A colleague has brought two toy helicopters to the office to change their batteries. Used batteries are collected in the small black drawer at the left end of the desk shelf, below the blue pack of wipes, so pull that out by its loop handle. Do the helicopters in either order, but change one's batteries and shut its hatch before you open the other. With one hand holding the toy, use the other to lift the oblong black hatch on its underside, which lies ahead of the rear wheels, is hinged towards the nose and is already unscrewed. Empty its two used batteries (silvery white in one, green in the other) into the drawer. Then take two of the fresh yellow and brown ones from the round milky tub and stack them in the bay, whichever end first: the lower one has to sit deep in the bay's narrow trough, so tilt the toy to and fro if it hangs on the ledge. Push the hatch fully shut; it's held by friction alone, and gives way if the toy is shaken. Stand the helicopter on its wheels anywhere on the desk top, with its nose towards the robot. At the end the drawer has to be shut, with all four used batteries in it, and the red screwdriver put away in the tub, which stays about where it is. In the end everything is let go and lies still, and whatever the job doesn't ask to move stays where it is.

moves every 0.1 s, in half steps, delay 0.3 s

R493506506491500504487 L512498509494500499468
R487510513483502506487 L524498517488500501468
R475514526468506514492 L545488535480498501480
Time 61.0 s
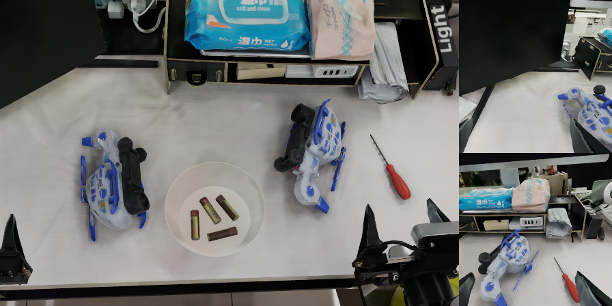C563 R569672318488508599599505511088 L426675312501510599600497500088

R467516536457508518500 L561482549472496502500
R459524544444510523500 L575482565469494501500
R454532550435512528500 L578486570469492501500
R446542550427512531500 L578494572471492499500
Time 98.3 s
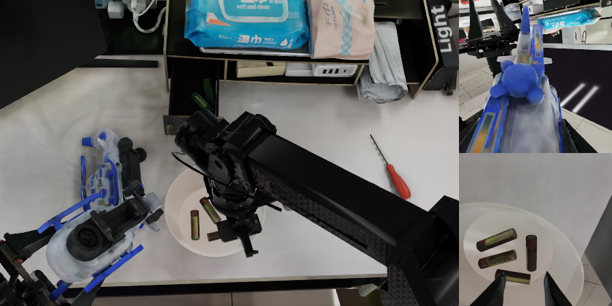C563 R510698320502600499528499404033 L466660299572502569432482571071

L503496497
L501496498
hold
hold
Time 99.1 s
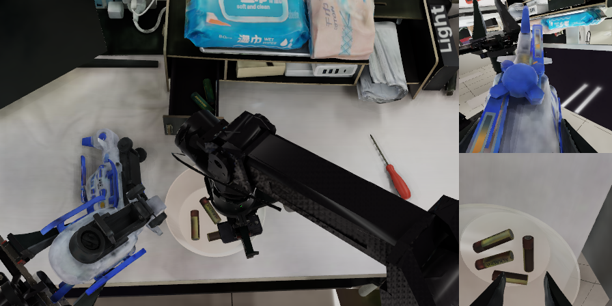C563 R510698320503600498528497404033 L467660299574502567434482573071

R489554496
R492556500
R494548501
R497530503
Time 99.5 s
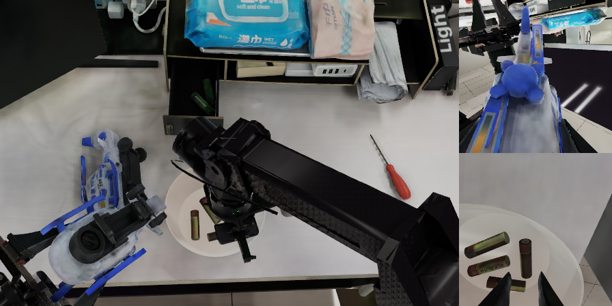C563 R510703319503600497527496404023 L467660299574502567434482573071

R496518501
R496508501
R498504500
R500502500500500502477
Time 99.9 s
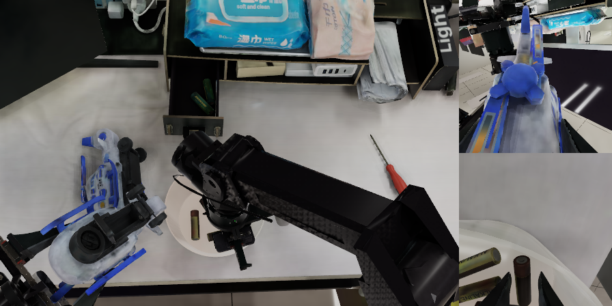C563 R509711319503600497527497404023 L467660299574502567434482573071

R500502500500500502477
R500502500500500500487
R500502498500498500487
R500502500500500500487
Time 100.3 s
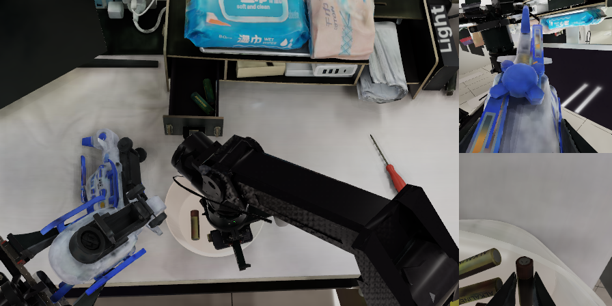C563 R509711319503600498527497404013 L467660299574502567434482573071

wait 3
R500486500
R500472500
R500438500
R500408500
R496392499500496510490 L497496505500504500490
R491392496498492517490 L494492510500506500490
R481392496497488530490 L483482514500512500490
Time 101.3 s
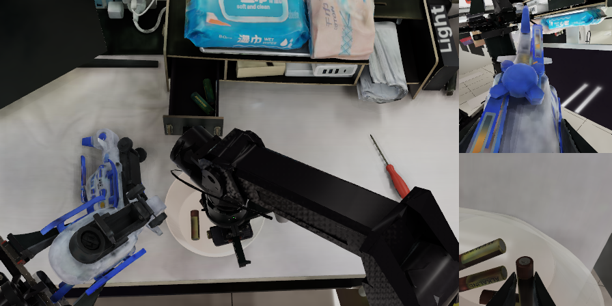C563 R509708319503600498527497404013 L467660299574502567434482573071

R475392498498484537490 L475472516501516498490
R476392495498482544490 L472476519501520498490
R476392493498480546490 L474482520502524500490
R482394486499478549490 L502498524502524500490
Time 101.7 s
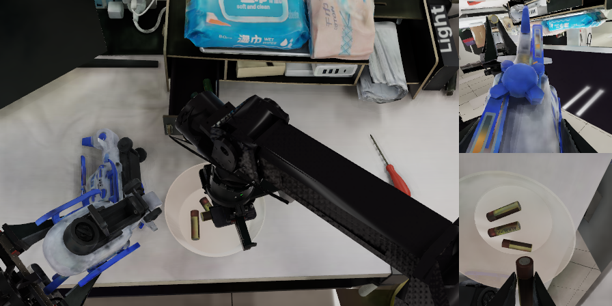C563 R505686320489599497531501405013 L464660302576503565436483575071

R487394478500476553490 L531510526504524499490
R495412477501480547490 L560522521504520499490
R497434478501484539490 L576524519504512499490
R497464486501490522490 L586526517504506499490
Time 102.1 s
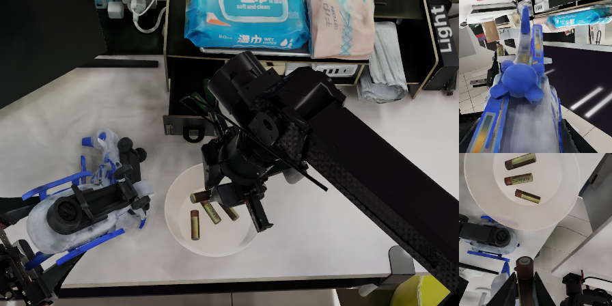C563 R502669319464593494538509408013 L461658307582503557444484582071

R495480495500494510490 L589530518
R496490499 L568522517
R498490499 L547510516504496499490
R498492499 L521498511504496499490
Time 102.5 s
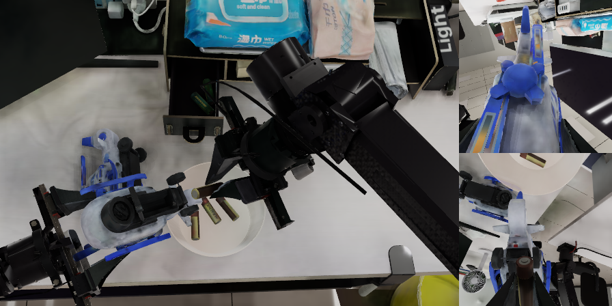C563 R501656316444582490543518411013 L478665309590503544457484589071

R498492499 L506496507
R498494500 L499496504
hold
hold
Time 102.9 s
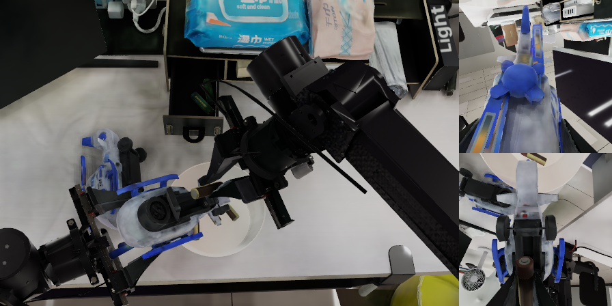C563 R501656315443582489543518412013 L486667311589503545456483588071

hold
hold
hold
hold
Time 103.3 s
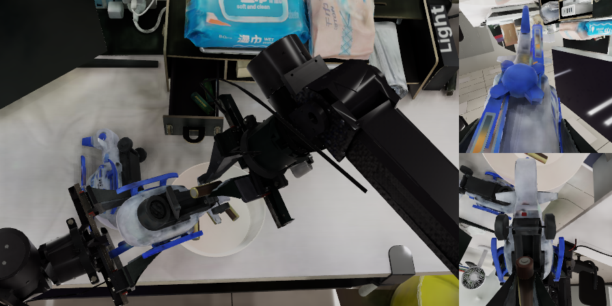C563 R501655315443581489543519412013 L486667311589502545456483588071

hold
R494508499500500502490
R488514501499498504490
R480524501497498507490
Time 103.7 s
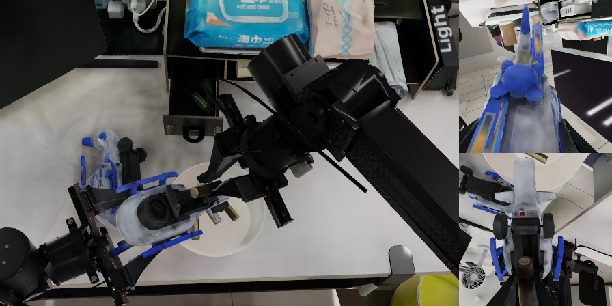C563 R501655315443581489543519412013 L486667311589503546455483588071

R471528501498500509490
R474528502
R478522503
R486518503501502498490
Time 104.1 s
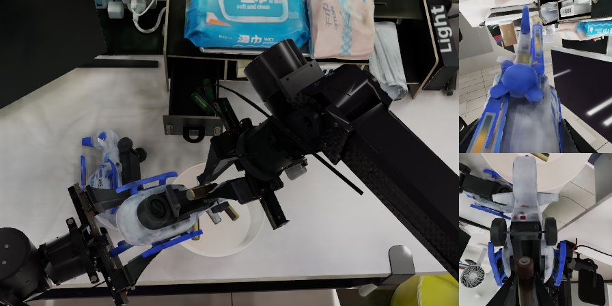C563 R499658315441580488544519412013 L486667311589503546455483588071

R490518502503502495490
R497514505503502493490
R501510506504504493490
R503506505503504495490
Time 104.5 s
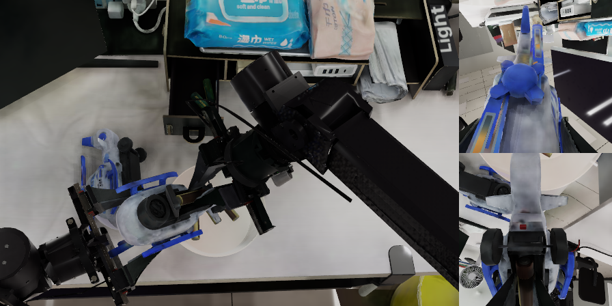C563 R496662315440579487544519412013 L486667311589503546455483588071

R501502504
R501502504501502498514
R501502504501502498506
R503500503
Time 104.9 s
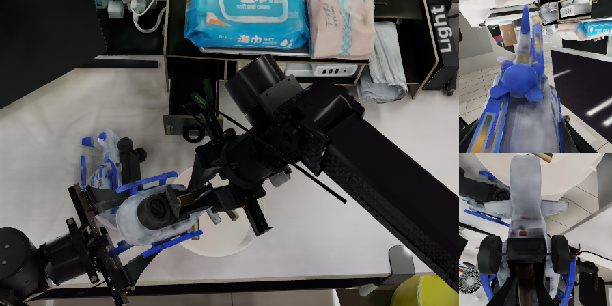C563 R495664316442581488544519412013 L486667311589503546455483588071

R500500502
R500500500
hold
hold
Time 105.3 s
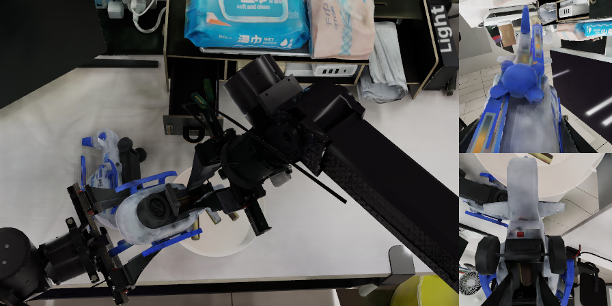C563 R496664316443581489544519412019 L486667312588503547455483587071

hold
R510486500500500502500
R520472499499498504500
R538458503501492504510 L485498508500494500490
R546454506502484501510 L470494519500488500490
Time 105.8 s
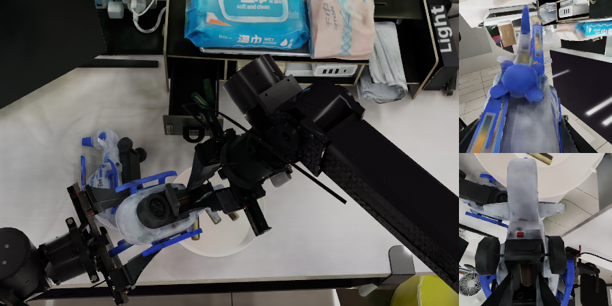C563 R496664316443581489543519412019 L486667312589503546455483588071

R546486522513466485507 L438484535500476500490
R540522540524452470500 L418478544498468500490
R541552552532444460500 L406468545498464500490
R544552555535442457500 L405464541494466501490
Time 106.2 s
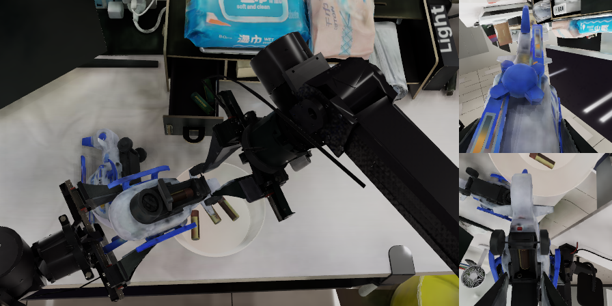C563 R502656319443581490547522415028 L482665314586502550451482585071

R545548559537440456500 L404464539494466499490
R543548560537440454500 L404470537494468499490
R540548556533442457500 L402494539494466499490
R535548553532444460500 L403510541496466499490
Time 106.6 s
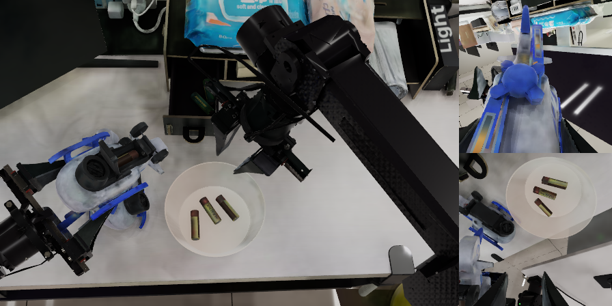C563 R508664329466594493576523440029 L464657322573501569433481572071

R512550524524454472500 L419540541498470499490
R489554496514464482500 L434558542500474498490
R466558471506472492500 L458556530502482500490
R460554462506478499500 L471540523504486499490
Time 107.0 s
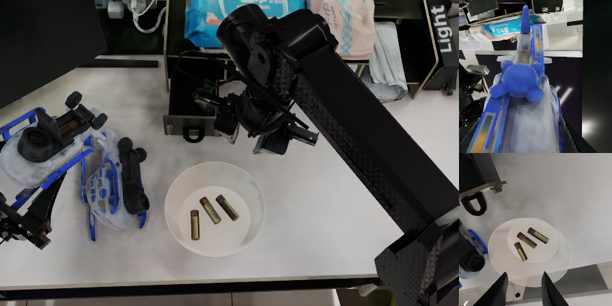C563 R514672338489599504594512469029 L448656328558503581420483558071

R457554459504480501500 L486514511506494501490
R456556459502480501500 L491502504504496499490
R456556459502480501500 L494496501
R457556457502480501500 L496500501
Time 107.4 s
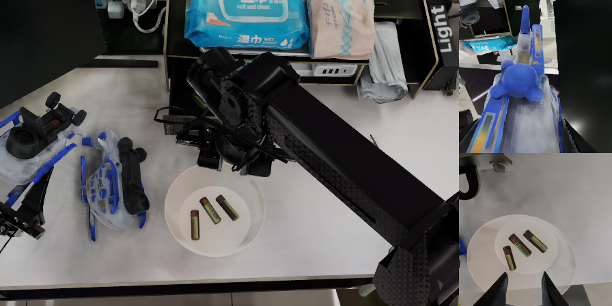C563 R509685332495600507599506490029 L439667334548504588414484548071

R465544465502484501500 L496504501
R474532477502488501500 L496504501
R488518491502494500500
R499510496
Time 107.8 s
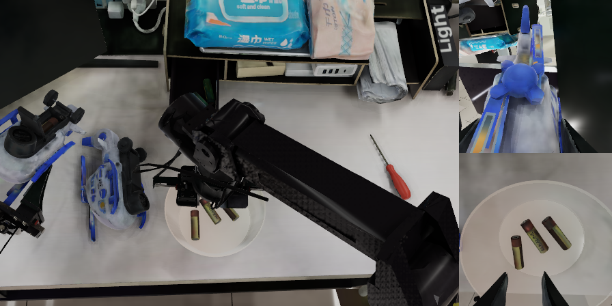C563 R501696324494600507600506503029 L439667335548502588414483547071

R504506499
R504504499
R504504499
R504504499
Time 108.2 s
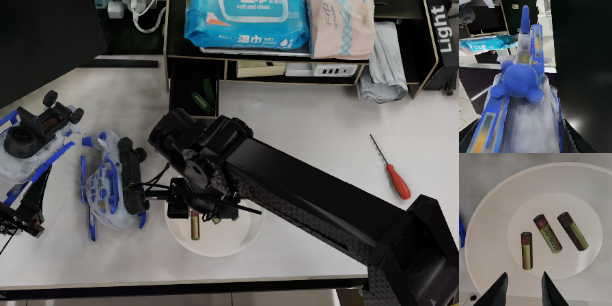C563 R499698322492599508600508506029 L438667335547502588413483547071

R504504499
R503502497
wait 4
R498510499
R494522499
R490540500
R488552503
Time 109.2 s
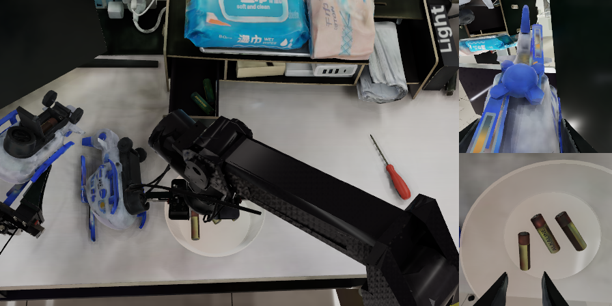C563 R499699321493599508600506506029 L438667335547502588413483547071

R489550507
R490544509
R492528508
R493516506
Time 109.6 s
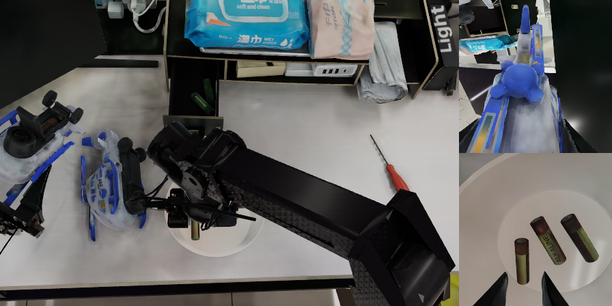C563 R498707321494600507600505507029 L438667335547502588413483547071

R495504505
R497502505
R497502503500500502471
R497502503500500502471
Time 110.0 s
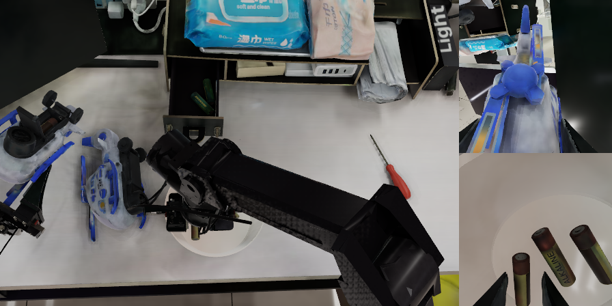C563 R498711321494600507600506507029 L438667335547502588413483547071

R497502503500502502483
R499502502500502502487
R498500500500500502487
R498500500500500502487
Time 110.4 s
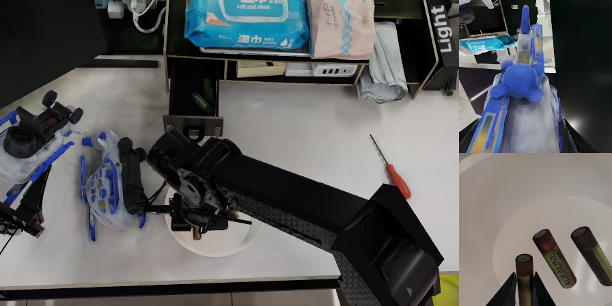C563 R498711321494599508600506507013 L438667335547502588413483547071

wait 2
R498488500
R500474498
R503438497 L503484497
R505408495 L509468494500504500490
R512390491491516506490 L532456486500512500490
R523392486482530512490 L557452479498522500490
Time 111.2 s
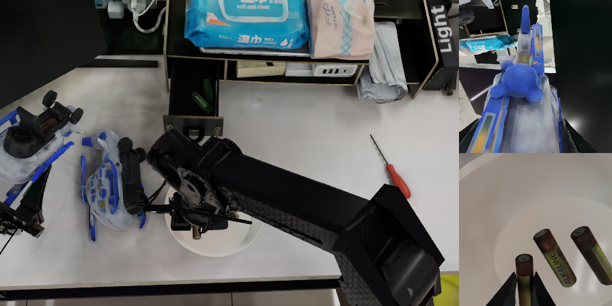C563 R498710321494599508600506507013 L438667334547502588413483547071

R539398481470550521490 L582472473496530501490
R544400477465564527490 L594492470496534501490
R544400475460572532490 L600512464496536501490
R541400474460574532490 L602514460498536500490
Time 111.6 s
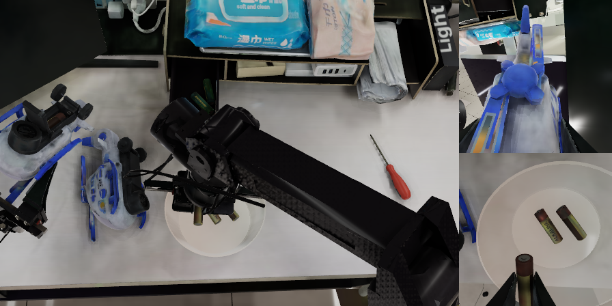C563 R498694322490599505599510499013 L443659332551501586416482551071

R539400472458574532490 L600520454500536502490
R541402472458574532490 L597524449502536501490
R530412472460568532490 L592526446504534499490
R521420477464562529490 L587524443504534499490
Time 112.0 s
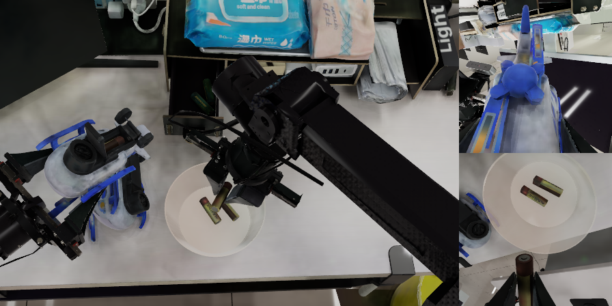C563 R506675320471595494586523455013 L462659326570503571430484569071

R479448480475540518490 L567516453504526499490
R445470484484520510490 L549510464504520499490
R438486490493506506490 L525504482504510499490
R450492497497504503490 L509500494
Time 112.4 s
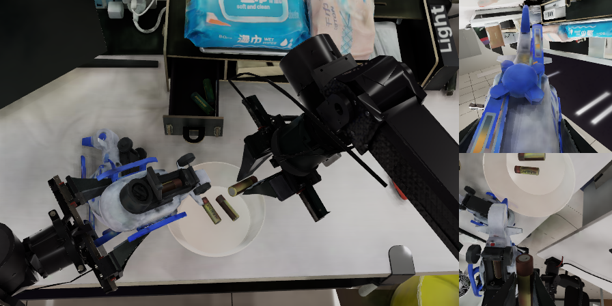C563 R512659318449586492553523418013 L480666316585504553448485584071

R475494498
R491496498
R500496500
R500496500
